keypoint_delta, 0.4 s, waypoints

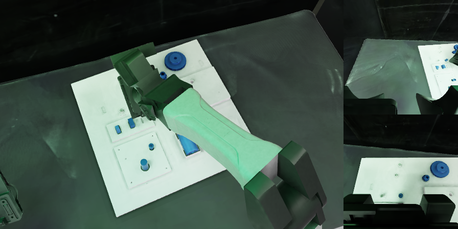R -72 703 348, -27 78 56, 91 3 41, 35. L -306 544 93, -24 65 72, 95 0 32, 73. Camera 767, 0 91 42, 100 0 0

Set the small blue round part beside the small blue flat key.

R502507507502502500511498503 L500500500504500501496500499
